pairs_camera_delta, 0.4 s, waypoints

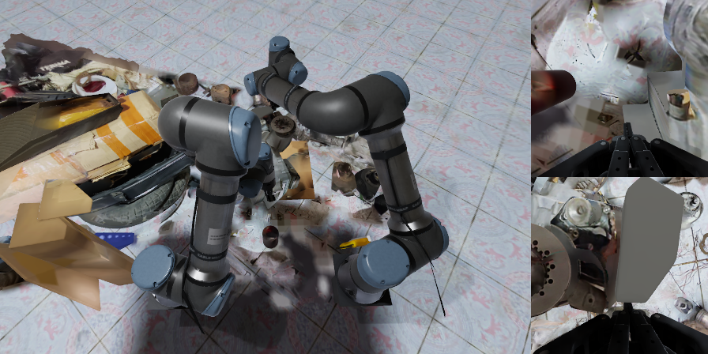R 38 -310 1264, -4 56 83, -67 -63 39, 0. L 17 96 1227, 10 60 79, -31 -74 60, 0. Camera 1206, -2 -51 -86

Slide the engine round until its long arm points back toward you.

R: position x=-20 y=-1 z=+1 rotation rx=-0.2 ry=-2.4 rz=-4.0 grip=+1 | L: position x=+17 y=-7 z=-1 rotation rx=+0.1 ry=-1.7 rz=-4.0
